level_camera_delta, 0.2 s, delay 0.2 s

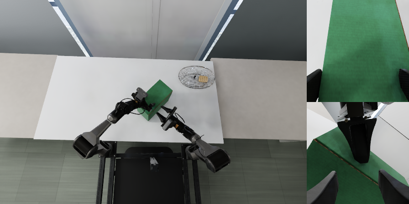R 71 887 242, -75 7 65, 46 -65 61, 52. L -10 885 316, 56 69 46, 71 -11 -69, 99. Camera 1108, 3 95 32, 100 -3 0

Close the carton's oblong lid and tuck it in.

R521490482500501500501 L494516502503501508499
